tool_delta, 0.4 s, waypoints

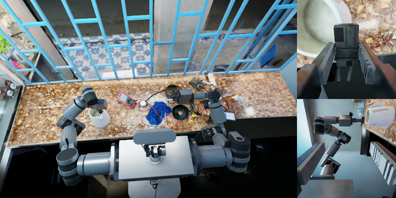R 114 995 534, -100 3 -6, 3 100 0, 49. L -388 1108 496, 0 100 -1, 100 0 -10, 24. Camera 1332, -2 88 47, 100 2 0

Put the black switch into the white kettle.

R497501504500499500499 L509476503500500533476
